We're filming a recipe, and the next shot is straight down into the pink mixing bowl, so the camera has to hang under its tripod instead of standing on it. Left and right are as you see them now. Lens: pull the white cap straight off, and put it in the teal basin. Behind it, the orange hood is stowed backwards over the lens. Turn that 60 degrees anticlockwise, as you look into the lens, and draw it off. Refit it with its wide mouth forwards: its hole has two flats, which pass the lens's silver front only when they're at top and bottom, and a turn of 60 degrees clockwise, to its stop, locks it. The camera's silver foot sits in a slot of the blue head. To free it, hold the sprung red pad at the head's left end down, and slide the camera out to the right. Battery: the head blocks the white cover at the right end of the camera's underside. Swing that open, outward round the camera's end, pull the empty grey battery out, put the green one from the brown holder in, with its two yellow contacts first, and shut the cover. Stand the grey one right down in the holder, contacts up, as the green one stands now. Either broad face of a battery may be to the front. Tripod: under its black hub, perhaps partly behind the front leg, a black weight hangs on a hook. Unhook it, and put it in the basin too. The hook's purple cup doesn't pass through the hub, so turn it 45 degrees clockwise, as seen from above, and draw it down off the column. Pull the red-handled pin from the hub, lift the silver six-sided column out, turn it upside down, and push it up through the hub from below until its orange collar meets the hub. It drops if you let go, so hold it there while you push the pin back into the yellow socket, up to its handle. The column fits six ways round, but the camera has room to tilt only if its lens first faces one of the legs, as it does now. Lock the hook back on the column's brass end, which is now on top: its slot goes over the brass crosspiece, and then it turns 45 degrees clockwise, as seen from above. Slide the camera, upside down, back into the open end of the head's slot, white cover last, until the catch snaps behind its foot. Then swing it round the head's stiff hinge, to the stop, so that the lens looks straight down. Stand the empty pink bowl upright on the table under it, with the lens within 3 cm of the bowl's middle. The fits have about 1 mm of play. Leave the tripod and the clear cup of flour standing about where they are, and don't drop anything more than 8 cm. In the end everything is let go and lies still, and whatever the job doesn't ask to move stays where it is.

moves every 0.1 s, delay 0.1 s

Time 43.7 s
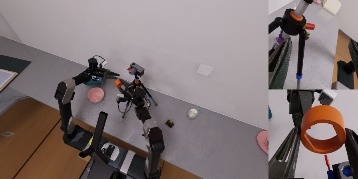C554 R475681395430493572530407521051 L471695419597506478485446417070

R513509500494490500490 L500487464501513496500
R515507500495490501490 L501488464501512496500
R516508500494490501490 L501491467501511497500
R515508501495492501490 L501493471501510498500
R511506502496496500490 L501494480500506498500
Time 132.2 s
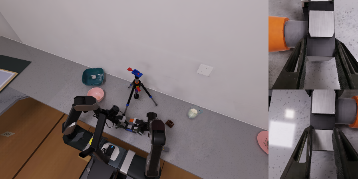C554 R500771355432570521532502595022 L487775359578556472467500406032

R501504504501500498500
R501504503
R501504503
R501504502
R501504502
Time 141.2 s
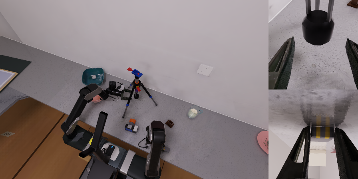C554 R556786320560578484526500597027 L496758422598514486486499401063

hold
R499489502
R499477503501500500490
R500469513506499501490
R501466520510499503490
R503472530514499504490
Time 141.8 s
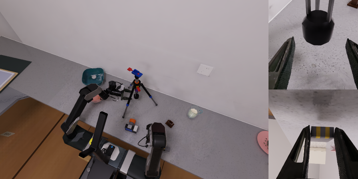C554 R556777322558580486525499597027 L496758422598514486486499401063

R505479536517500504490
R505485531514500503490
R507488531514499502490
R509489534515498502490
R509490530513499502490
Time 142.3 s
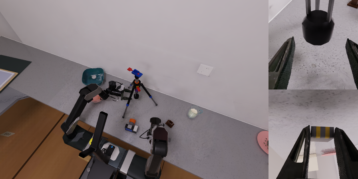C554 R558770338553584507522478595027 L496758422598514486486499401063

R509490526512499501490
R509490527512498500490
R507493517520519504490
R503496506528540510490
R501498501529545512490
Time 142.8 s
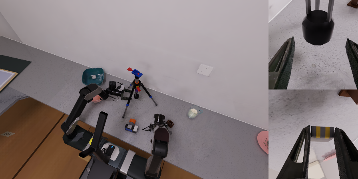C554 R561767347552583520541455580027 L496758422598514486486499401063

R501498500528545512490
R501498500528545512490
R501498501529545512490
R501498501529546511490
R500498501528545511490
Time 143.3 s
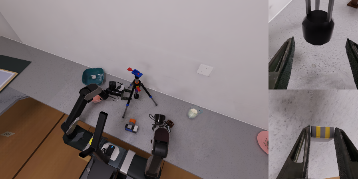C554 R562767347551583520585452480027 L496758422598514486486499401063

R500499501528545512490
R500499500528545512490
R504496510520524507490
R508494521512502501490
R513489528513496498490
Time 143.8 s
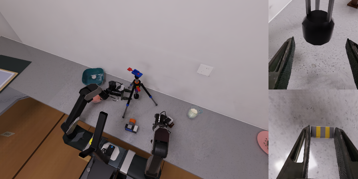C554 R563766350551582526564484425027 L496758422598514486486499401063

R516486530514497497490
R515488524512498497490
R516491523511497496490
R517492524512496496490
R514495519510498497490
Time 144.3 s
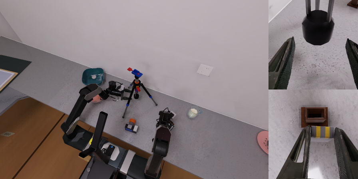C554 R569760363553571546569496427027 L496758422598514486486499401063

R513500514508499496490
R511503513507498496490
R509505508505498497490
R505508503
R503510500
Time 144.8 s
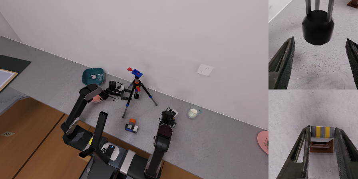C554 R575760370555561557571501430027 L496758422598514486486499401063

R501508500
R500508500
R500507500
R500506499
R500506499
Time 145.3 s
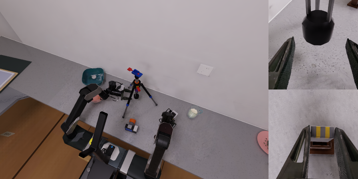C554 R575764370555561556571501430027 L496758422598514486486499401063

R500506500
R500505500
R500503500
hold
hold
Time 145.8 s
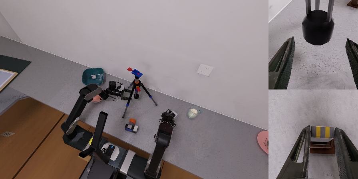C554 R575766370555561556571501430027 L496758422598514486486499401063

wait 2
R499502498
R499504496
R499506496
R500506498
R500505500
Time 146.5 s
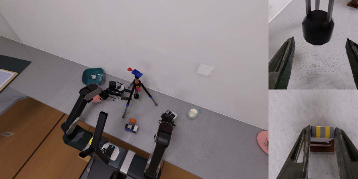C554 R575767369555561557571501430027 L496758422598514486486499401063

R500506500
R500506500
R500506499
R500505499
R500504500
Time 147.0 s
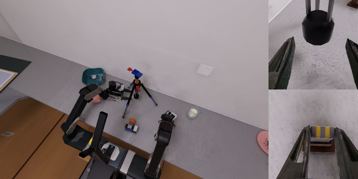C554 R575769369555561557571501430027 L496758422598514486486499401063

R500503500
hold
hold
hold
R500504500
R500508499
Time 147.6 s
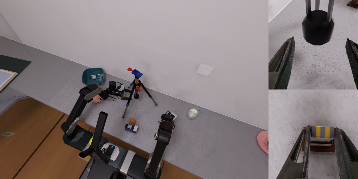C554 R575770369555561557571501430027 L496758422598514486486499401063

R500508499
R500508499
R500507500
R500509500
R500507500
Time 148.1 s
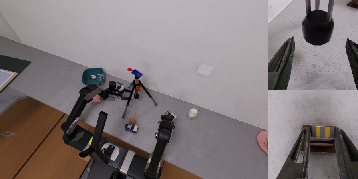C554 R575773369555561557571501430027 L496758422598514486486499401063

R500507499
R500507499
R499506499
R499504500
R500503499
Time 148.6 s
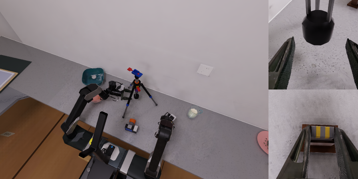C554 R575775369556560557571501430027 L496758422598514486486499401063

R500503499
R499503499
R499503499
R500502499
R500502499
R500502499
R499502499
R499502499
R500502499
R500502499
R500502499500500500514
R499502499500500500512
R499502499500500500509
R500498501
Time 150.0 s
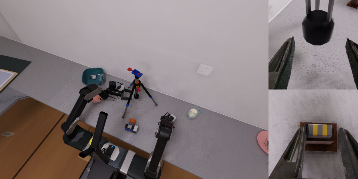C554 R575776369556561557571501429038 L496758422598514486486499401063

R500498501
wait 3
R494492496
R488485491
R480479499503494501514
R477473512507489500514
R477473524509487499508
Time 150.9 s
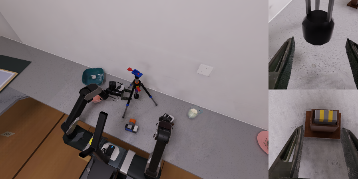C554 R568772368550562561576503435051 L496758422598514486486499401063

R477477529510487499500
R483481527509489500500
R482481526509488499500
R479479527509487499500
R481482523508489499500
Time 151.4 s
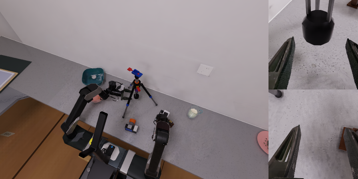C554 R557765380533554577589510455051 L496758422598514486486499401063

R481480522508489499500 L507501501
R477478523509487499500 L514502501
R480479520508489499500 L514503500
R479479518509489498500 L514503499
R475476519510487498500 L515502500
